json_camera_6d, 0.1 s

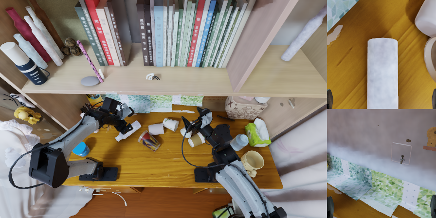R 136 24 749, -55 -69 48, 83 -47 29, 92. L -215 81 885, 36 21 91, 67 62 -41, 93. Camera 911, 1 -54 -84
{"right": {"position": [0.136, 0.024, 0.749], "rotation": [-0.026, -0.557, -0.830, 0.834, -0.470, 0.289], "gripper": 0.092}, "left": {"position": [-0.215, 0.081, 0.885], "rotation": [0.652, -0.754, -0.084, 0.668, 0.623, -0.407], "gripper": 0.093}}

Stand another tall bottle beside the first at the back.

{"right": {"position": [0.087, 0.057, 0.752], "rotation": [-0.029, -0.577, -0.816, 0.784, -0.520, 0.340], "gripper": 0.092}, "left": {"position": [-0.215, 0.082, 0.885], "rotation": [0.652, -0.754, -0.084, 0.668, 0.623, -0.407], "gripper": 0.092}}
